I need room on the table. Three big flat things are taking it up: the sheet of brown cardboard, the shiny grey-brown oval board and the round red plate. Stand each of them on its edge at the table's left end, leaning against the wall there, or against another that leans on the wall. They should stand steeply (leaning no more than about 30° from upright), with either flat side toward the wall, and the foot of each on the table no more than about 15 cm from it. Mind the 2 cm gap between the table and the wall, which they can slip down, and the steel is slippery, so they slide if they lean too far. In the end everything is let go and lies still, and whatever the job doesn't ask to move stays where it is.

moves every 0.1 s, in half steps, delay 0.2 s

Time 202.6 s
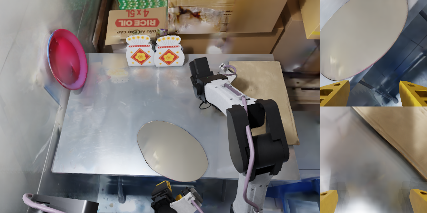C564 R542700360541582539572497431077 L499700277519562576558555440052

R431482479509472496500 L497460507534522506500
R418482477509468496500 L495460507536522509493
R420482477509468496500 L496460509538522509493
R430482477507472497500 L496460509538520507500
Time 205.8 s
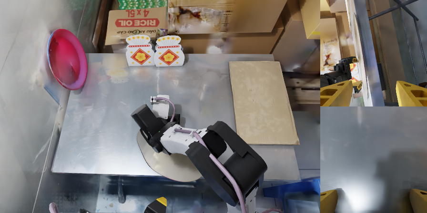C564 R491705344506571570600499493077 L490706269552529580481596478046

R501506496 L500490502
R501506496 L500496502
R501506496
R501506496
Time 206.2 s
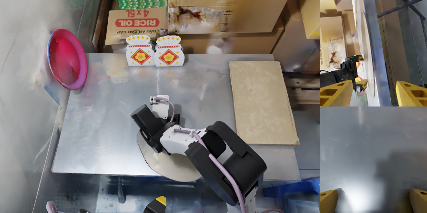C564 R490705344506571570600499493077 L491703270553524581484597481046

R501506496
R501506496
R501506496
R501506496
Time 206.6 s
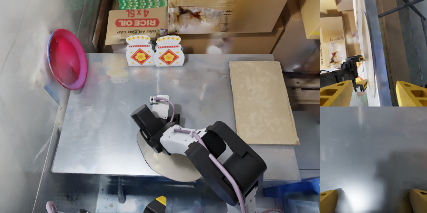C564 R490705344506571570600499493077 L491703270553524581484597482046

R500506488
R500506480
R497506466498496500500
R496506450496492501500
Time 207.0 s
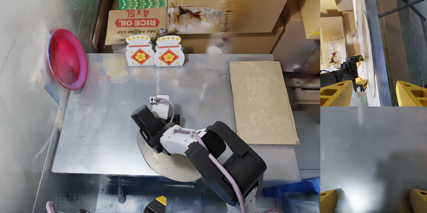C564 R490705344506571571600499493077 L491703270553524581484597481046

R494504440496484503500
R491506434494478503500
R493508434494474501500
R494506436492470500500
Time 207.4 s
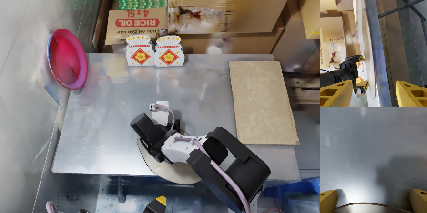C564 R490705338504569573600499496077 L491703270553524581484597481046

R496508436491468498500
R496508436491468498500
R496508440493470497500
R497508444493472497500
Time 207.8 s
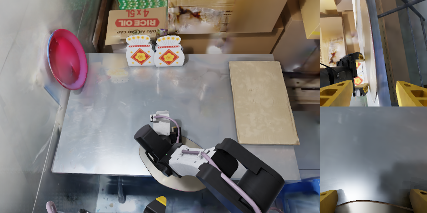C564 R490705329495569572600500508077 L491703270553525581484597481046

R499506462493478497500
R498506478493484497500
R494490501493488497500
R491476516494492499500
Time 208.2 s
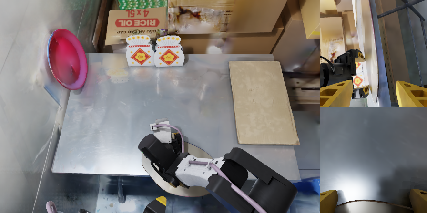C564 R489705323488569571598499518077 L491703270553525581484597481046

R494444532496488503500
R497414545501486506500
R511414567508478511495
R513416589518468517495
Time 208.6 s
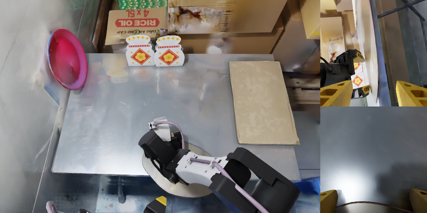C564 R491705322487574566597496523077 L491703270553525581484597481046

R508426584520468519500
R513436575517460515494
R518444574517456515494
R518446570519458513500
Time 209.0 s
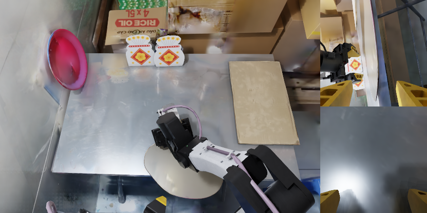C564 R497701332479574564594498533072 L491703270553525581484597481046

R511452567519458513493
R504454564516460511493
R505446568519464513500
R501440567521468512500
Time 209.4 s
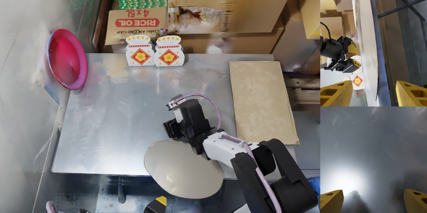C564 R504701340466572561587500548063 L491703270553525581484597481046

R499442555521474512500
R497446549518480511500
R499446547516484511500
R501446549516488509500
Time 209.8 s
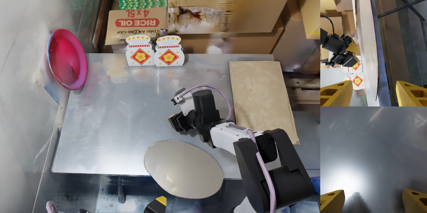C564 R506701345456570557580501560061 L491703270553525581484597481046

R505446548516490509500
R505448548516490509500
R507448548516490507500
R504448544516492507500
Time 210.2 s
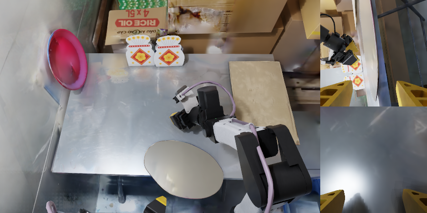C564 R507700347451568555576502565061 L491703270553525581484597481046

R502448540516496507500
R499450537514498508500
R501450536514500508500
R501450536514500508500
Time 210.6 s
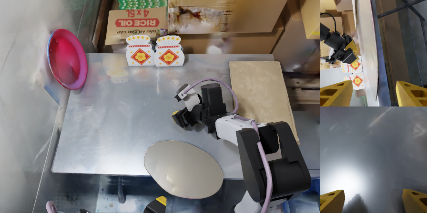C564 R508700349449567553573502568061 L491703270553525581484597481046

R501450536513502506500
R501458528511502506500
R501472516507500503500
R502480508
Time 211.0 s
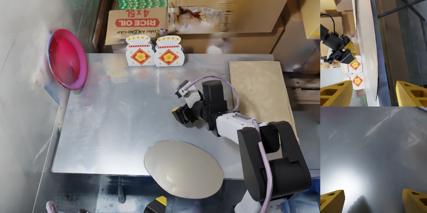C564 R508697352448565555573501568061 L491703270553525581484597481046

R499482506
R498486502
R500490502
R500490502
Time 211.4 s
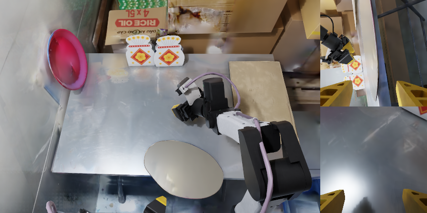C564 R508696353447563556573501568061 L491703270553525581484597481046

R500494502
hold
hold
hold
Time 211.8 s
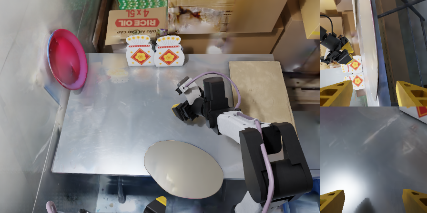C564 R508694353447563557573500568061 L491703270553525581484597481046

hold
L513502506
L527506511
L536516530504500511500
L535530544509504525500
L525536546513506534500
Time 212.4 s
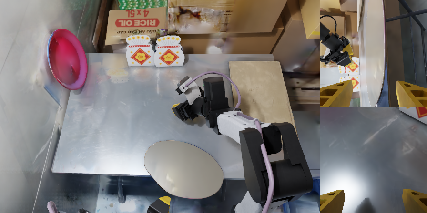C564 R508694353447563557573500568061 L496701270555523580496597475046

L518540541514508538500
L511536526510510533500
L507530517507508527500
L505524505504508522500
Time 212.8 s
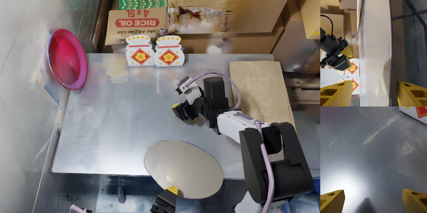C564 R508694353447563557573500568061 L501703277553523582494597477046

L503520504503506514500
L502514502502504510483
L498512502502502510483
L498508502500502508476
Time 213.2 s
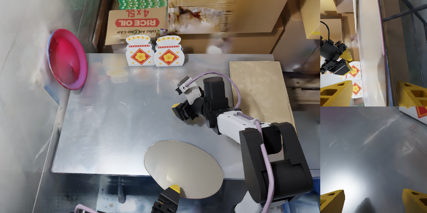C564 R508694353447563557573500568061 L502704278554524581487597479041

L498502502499502506484
L500480502502502502487
L503462504506500497494
L503448504509500496495
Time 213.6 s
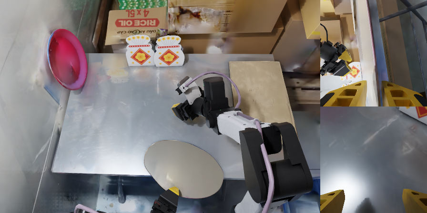C564 R508694353447563557573500568061 L501705278554525581484597480013

L499442504512498498500
L497450505512498500493
L494458503513498502494
L494476503511498502495
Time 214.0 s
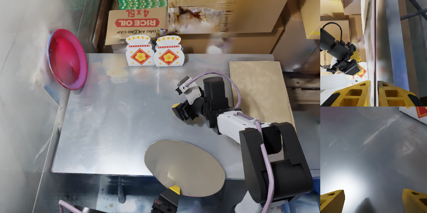C564 R508694353447563557573500568061 L502696278555520581489598483006

L494486503507498503495
L496494503505498503495
L496496503
L498496502
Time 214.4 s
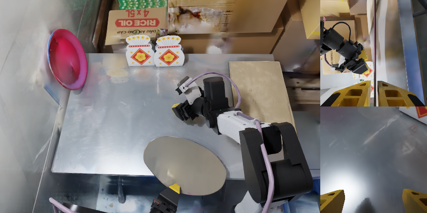C564 R508694353447563557573500568061 L502692279555517581489599487006

L498498502
L498498502
hold
hold
